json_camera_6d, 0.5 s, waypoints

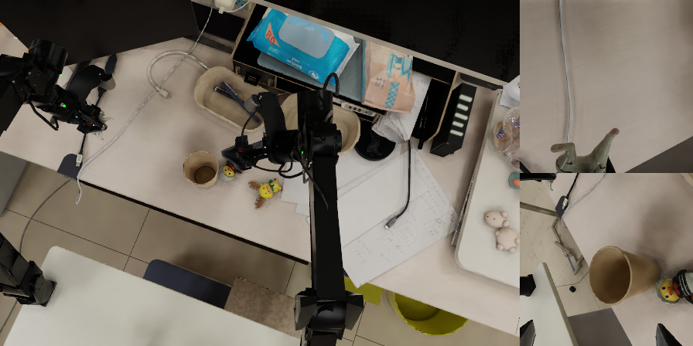R -39 -43 888, -76 1 65, 63 -19 75, 74. L -347 -103 993, 36 26 90, 79 42 -44, 17. Camera 1044, 0 -23 -97
{"right": {"position": [-0.039, -0.043, 0.888], "rotation": [-0.130, -0.982, -0.135, 0.633, -0.187, 0.751], "gripper": 0.074}, "left": {"position": [-0.347, -0.103, 0.993], "rotation": [0.496, -0.866, 0.058, 0.792, 0.424, -0.439], "gripper": 0.017}}

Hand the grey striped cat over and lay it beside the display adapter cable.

{"right": {"position": [-0.047, -0.024, 0.967], "rotation": [-0.602, -0.678, -0.423, 0.519, -0.734, 0.438], "gripper": 0.076}, "left": {"position": [-0.441, -0.103, 1.049], "rotation": [0.342, -0.914, 0.217, 0.940, 0.335, -0.067], "gripper": 0.000}}
